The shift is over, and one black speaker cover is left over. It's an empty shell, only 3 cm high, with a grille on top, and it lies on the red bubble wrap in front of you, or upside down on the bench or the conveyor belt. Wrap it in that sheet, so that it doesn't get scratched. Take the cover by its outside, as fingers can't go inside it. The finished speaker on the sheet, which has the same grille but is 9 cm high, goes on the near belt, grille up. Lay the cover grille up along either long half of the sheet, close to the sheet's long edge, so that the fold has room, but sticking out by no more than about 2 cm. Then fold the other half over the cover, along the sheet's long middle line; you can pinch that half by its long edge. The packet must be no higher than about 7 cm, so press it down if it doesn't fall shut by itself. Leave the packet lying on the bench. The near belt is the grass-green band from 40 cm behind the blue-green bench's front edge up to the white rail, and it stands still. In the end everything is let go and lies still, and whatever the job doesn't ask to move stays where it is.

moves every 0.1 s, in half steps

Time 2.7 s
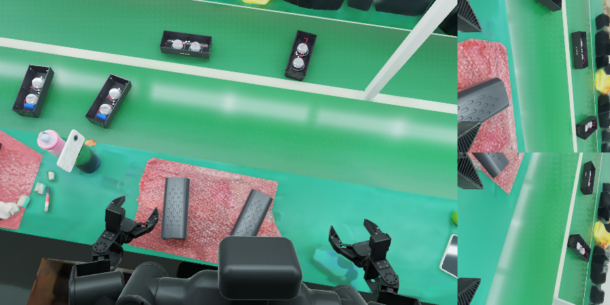C570 R602778292482559579598503520108e590736161 L440780305527557577594499467109e441744177

R507504529494504501500 L494506521490496501500
R516508557488508501500 L487512544482492504500
R517494581492508499500e594588606 L487498562483494506500
R510486557e564542567 L495492543492498503500e441538583
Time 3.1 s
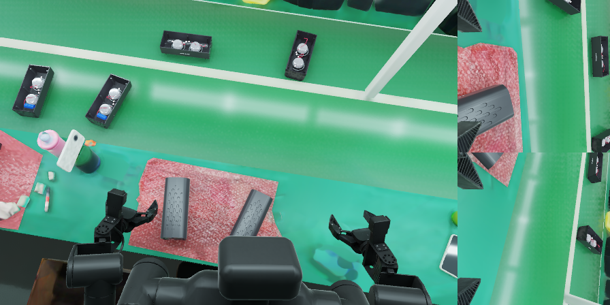C570 R604780301486565575599506514108e600748175 L438783312523567570596497472109e430754192

R504492554498504498500 L505494542492496503500e454536592
R499508561490508501500 L502518536478490504500
R490500574492506501500 L509506547482494504500
R476494575494506501500 L512512537479492506500e406474615
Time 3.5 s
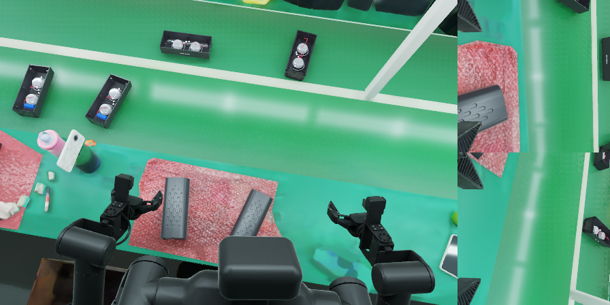C570 R604783311490571570600506508108e607760196 L440786318519574564597496476109e419756210

R462498573494508503500e538526623 L519518528473490507500e401452608
R465502568492508501500 L529524523471490507500e392426599
R454510559488508501500e531504599 L535530506465486508500e394410592
R440512555488506501500e535492583 L539544488461486508500e413414586
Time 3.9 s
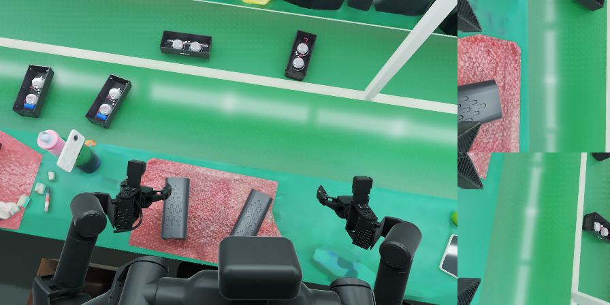C570 R597784323495574567600507500108e612763215 L446788322512583554599496483109e404747224

R435516546488506501500 L538548476463488508500e442432575
R429520530488504501500 L539542468472492505500
R424518521488504503500e523486546 L540536463476492505500
R425516514490504503500e523484542 L540534461476494505500e481464546
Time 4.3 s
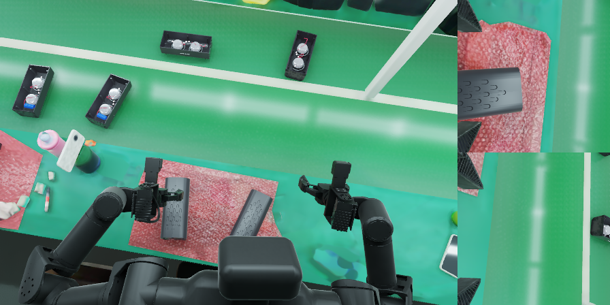C570 R584787329497579561599508494108e616762227 L454797315505593536600497492109e397739236

R432518502490504499500 L535532456478494504500e483464542
R423518496490504501500 L530532448478494504500
R419516495490504503500e484506540 L536534442478494502500
R447508496494502503500e513488527 L523518469488496501500e496488521
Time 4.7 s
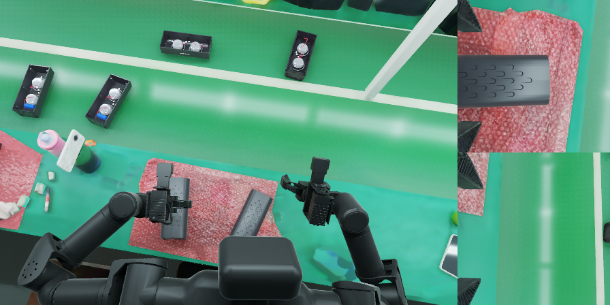C570 R570790329499583555599508489108e614762234 L460803305501597522600499497109e396736242

R454512489492502499500 L511506489e484466522
R443516480490506499500
R427522476488506503500
R440524466488504499500 Le489474513
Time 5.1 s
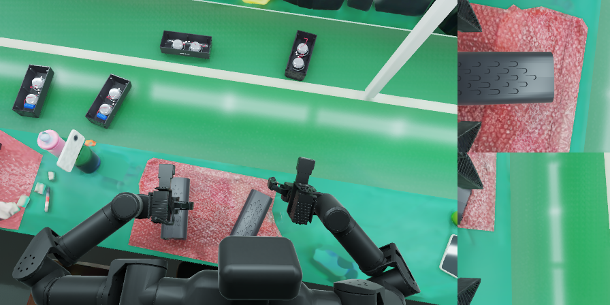C570 R559794325501587549598509482108e620755243 L460803304501598521600499497109e394732244

R443524458488504499500 Le488466517
R447524454488506497500e535412601
R452526451486506498500e516414605
R460526450486508498500
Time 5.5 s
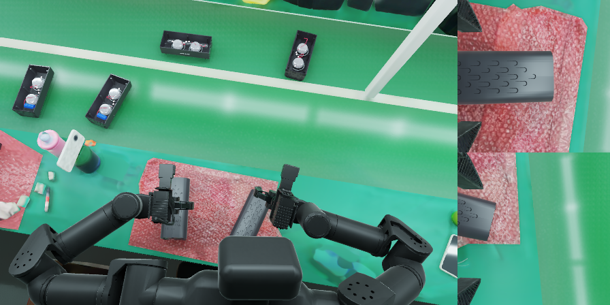C570 R549799316503592539596508474108e626741260 L460803305501598522600499497109e393729246

R460526450486508498500 Le491472513
R474514469492502499500 Le492470515
R475518473492502499500
R465530460486510500500
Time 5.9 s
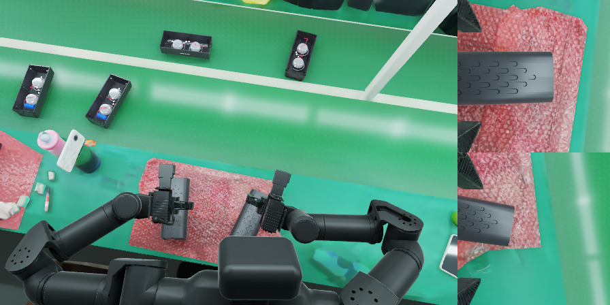C570 R542804308505595531595506468108e621735271 L460803305501598522600500497109e392726247

R460536452484510500500e450486556
R477522474492504499500
R480520482494504499500 Le495480511
R478522482492506501500 Le495480511
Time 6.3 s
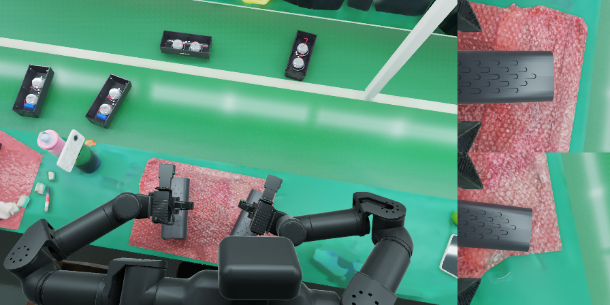C570 R537809302506597524593503463108e614734279 L460803305501598522600499497109e392724248

R477522478490506501500e469494526
R484518482492506501500e471484529
R487510493496502498500
R489510493496502498500
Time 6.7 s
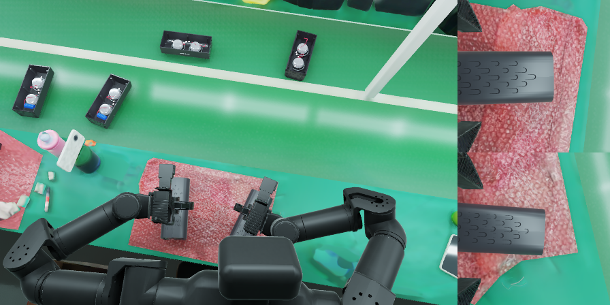C570 R533812299506598519592502460108e609733283 L460803305501598522600499497109e392723248

R491510493496504500500
R493510493e482480522
R493508495496502500500e479470528 Le497486508
R494502499 Le497486508
